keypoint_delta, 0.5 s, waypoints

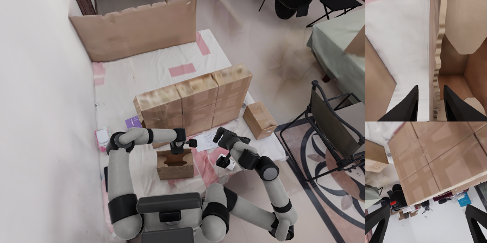R 173 751 410, -4 63 78, -91 -35 24, 89. L -63 1061 476, -9 100 -1, 10 0 -99, 28. Camera 1228, -2 84 54, 100 2 0

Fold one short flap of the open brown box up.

L517454513503500487502501511
